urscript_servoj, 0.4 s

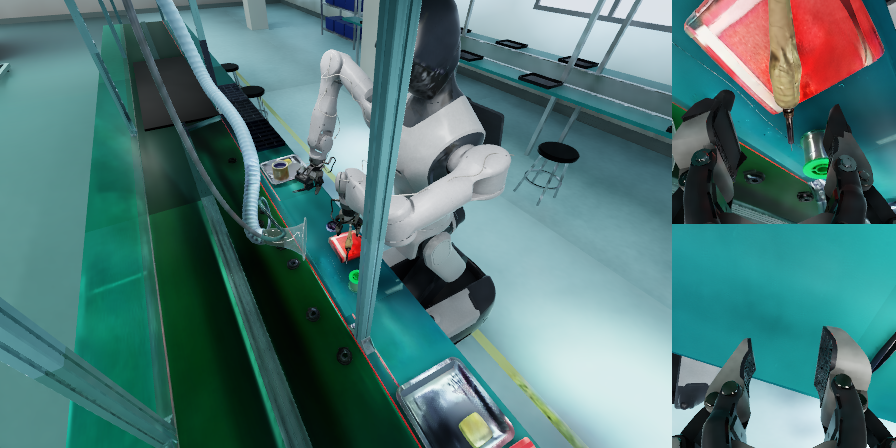R joints -100 29 45 -120 1 1 4, 224 -438 78, 26 13 -96, 37 -93 -2, 48. L joints 5 -90 15 -98 24 -27 -74, 232 -72 113, 1 0 -100, -78 63 0, 62. Camera 693 667 985, -35 -64 -69, -88 48 0
servoj([-1.7370, 0.5121, 0.7775, -2.0917, 0.0168, 0.0123, 0.0749]) # right
rq_move(155) # right
servoj([0.0787, -1.5761, 0.2622, -1.7045, 0.4206, -0.4680, -1.2922]) # left
rq_move(125) # left

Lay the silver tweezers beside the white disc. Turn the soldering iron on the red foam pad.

servoj([-1.6872, 0.5190, 0.6895, -1.9692, 0.2104, -0.0387, 0.0609]) # right
rq_move(157) # right
servoj([0.0298, -1.5915, 0.3029, -1.7025, 0.3977, -0.4480, -1.2443]) # left
rq_move(124) # left
